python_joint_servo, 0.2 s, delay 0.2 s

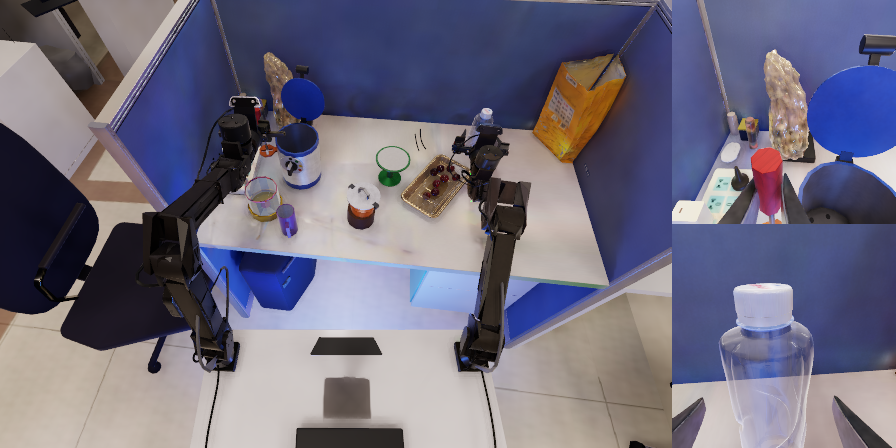R joints -12 145 96 50 1 1, 669 -435 102, 98 -19 -3, -19 -98 0, 88. L joints -7 101 78 13 -6 1, 560 235 264, 97 -6 -22, -6 -100 1, 17. Camera -172 12 916, 52 1 -85, 1 -100 -1
right.servo_j([-0.214, 2.534, 1.667, 0.878, 0.011, 0.022])
right.gripper.move(0.088)
left.servo_j([-0.114, 1.758, 1.370, 0.224, -0.110, 0.011])
left.gripper.move(0.017)

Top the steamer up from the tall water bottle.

right.servo_j([-0.215, 2.603, 1.792, 0.815, 0.002, 0.021])
right.gripper.move(0.047)
left.servo_j([-0.115, 1.789, 1.283, 0.340, -0.112, 0.021])
left.gripper.move(0.001)
